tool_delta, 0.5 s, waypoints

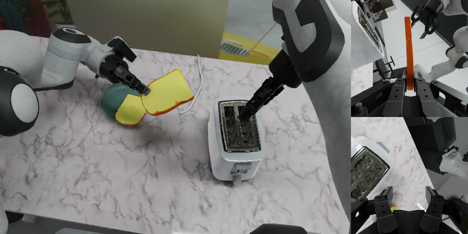R 169 580 348, -48 83 -29, -54 -54 -65, 56. L -85 680 476, 74 -12 -67, -31 -93 -17, 11. Camera 931, 0 87 50, 100 0 0

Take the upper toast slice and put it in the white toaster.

R468486482481490519492 L518519578483492517490
